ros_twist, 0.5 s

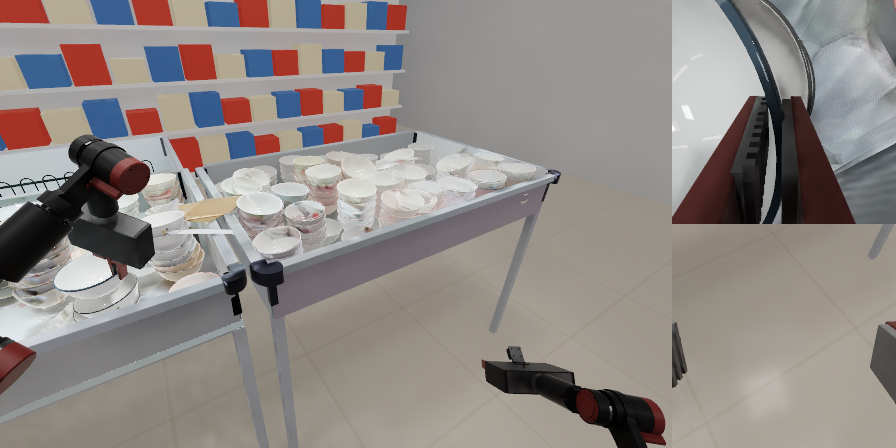R 615 -409 -115, 75 -1 -67, -2 -100 -1, 70. L 630 452 163, 21 28 -94, -15 -94 -32, 5. Base. Camera 100 -2 582, 87 0 -50, 0 -100 0

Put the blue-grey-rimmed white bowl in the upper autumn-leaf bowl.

right_twist: {linear: {x: 0.000, y: 0.000, z: 0.000}, angular: {x: 0.00, y: 0.00, z: 0.00}}
right_gripper: {position: 0.070}
left_twist: {linear: {x: 0.004, y: 0.004, z: -0.063}, angular: {x: 0.01, y: 0.01, z: 0.01}}
left_gripper: {position: 0.000}
cmd_vel: {linear: {x: 0.000, y: 0.000}, angular: {z: 0.000}}
